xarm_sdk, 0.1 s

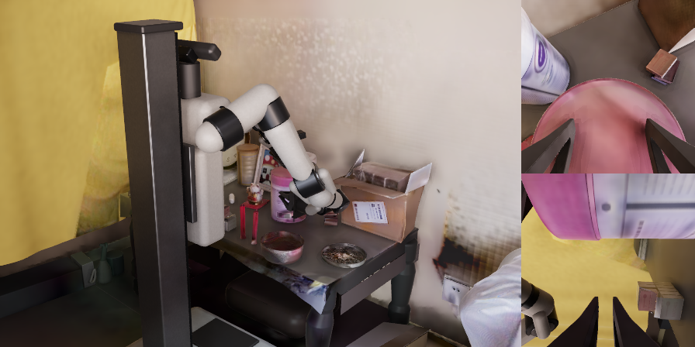R 435 32 136, 9 99 6, 1 6 -100, 11. L 563 78 191, 52 -29 -80, -49 -87 -1, 58. Camera -1063 -1122 905, 72 60 -34, 64 -77 0
right.set_servo_cartesian([435.0, 31.5, 136.5, -86.7, -0.5, -5.1])
right.set_gripper_position(108)
left.set_servo_cartesian([562.5, 78.0, 191.5, -179.6, -36.7, -29.4])
left.set_gripper_position(547)

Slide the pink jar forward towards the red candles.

right.set_servo_cartesian([435.0, 31.5, 136.4, -86.7, -0.5, -5.2])
right.set_gripper_position(109)
left.set_servo_cartesian([554.9, 85.0, 183.6, -179.6, -35.5, -29.2])
left.set_gripper_position(543)
